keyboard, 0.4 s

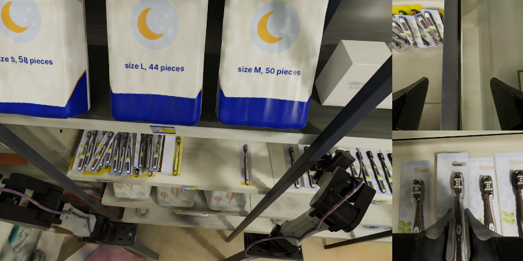R 519 874 439, 12 49 86, 99 0 -14, 15. L -589 699 261, 4 87 48, -100 0 8, 87. Camera 912, 1 84 55, 100 -2 0

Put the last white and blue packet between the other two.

R> f4 x15
